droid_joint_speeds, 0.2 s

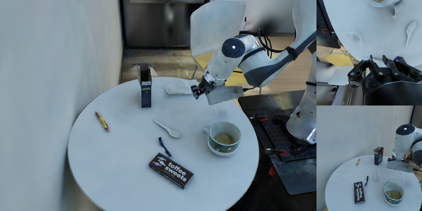R joints -15 -8 17 -134 -28 127 98, 499 -61 117, 6 -40 -91, 99 17 -1, 42. Camera 847 787 922, -14 -71 -69, -98 18 1

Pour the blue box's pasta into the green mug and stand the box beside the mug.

[0.07, 0.35, 0.02, 0.36, -0.28, -0.20, 0.28, 0.52]
